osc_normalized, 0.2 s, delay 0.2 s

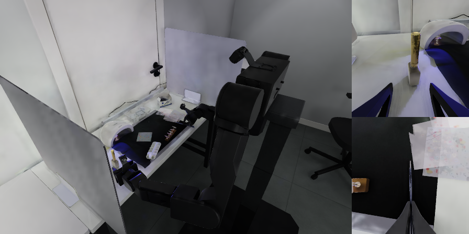R 416 -139 20, 61 11 -78, 18 -98 0, 2. L 457 366 47, 96 -18 -22, -18 -98 0, 54. Camera -128 712 760, 48 -67 -56, -81 -58 0

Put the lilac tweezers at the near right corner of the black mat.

[-0.002, 0.000, -0.003, 0.000, 0.000, 0.000, 1.00, 0.000, 0.000, 0.000, 0.000, 0.000, 0.000, -0.09]
